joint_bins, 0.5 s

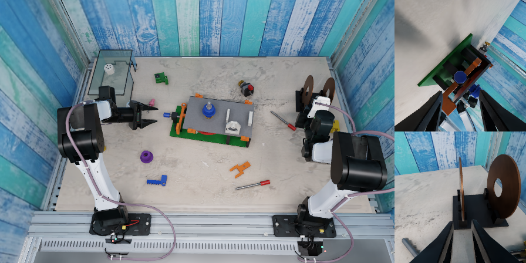R joints -8 95 26 51 3 2, 411 -372 98, 93 -18 -31, -20 -98 -2, 21. L joints 10 113 64 -23 63 -57, 396 222 71, 29 -85 -43, 70 -12 71, 43. Camera -177 29 949, 49 2 -87, 2 -100 -2

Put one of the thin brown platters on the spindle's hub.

126 131 130 130 127 126 58 128 128 128 128 128 128 125
